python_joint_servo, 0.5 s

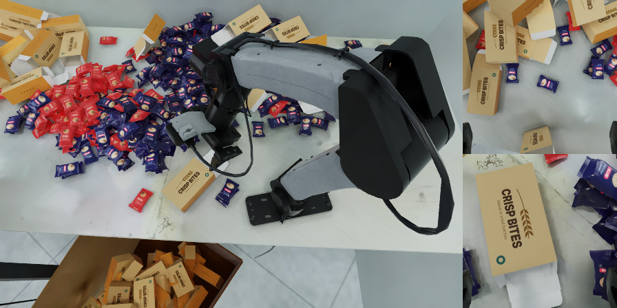R joints 30 76 48 -60 -32 -86, 136 -216 96, -24 48 -84, 90 45 0, 98. L joints 13 78 99 -85 7 11, 275 441 302, 45 -2 -89, 0 -100 2, 98. Camera -122 -235 599, 43 -8 -90, -18 -98 0
right.servo_j([0.523, 1.322, 0.841, -1.044, -0.567, -1.495])
right.gripper.move(0.098)
left.servo_j([0.224, 1.355, 1.719, -1.478, 0.126, 0.190])
left.gripper.move(0.098)

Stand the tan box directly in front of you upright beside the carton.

right.servo_j([0.602, 1.392, 0.831, -1.027, -0.607, -1.579])
